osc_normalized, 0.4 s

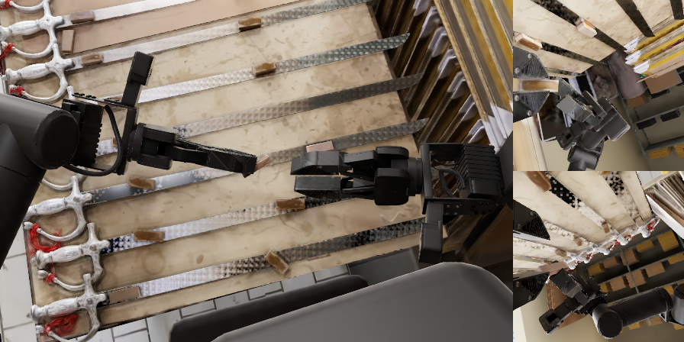R 303 -66 122, 27 94 -22, 40 10 91, 39. L 336 7 123, -34 -92 -20, -42 -5 91, 15. Camera 151 32 802, 24 -5 -97, -21 -98 0

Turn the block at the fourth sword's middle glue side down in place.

[-0.014, 0.171, 0.089, 0.084, -0.307, 0.086, 0.26, -0.076, 0.038, 0.099, -0.056, 0.334, 0.108, 1.00]
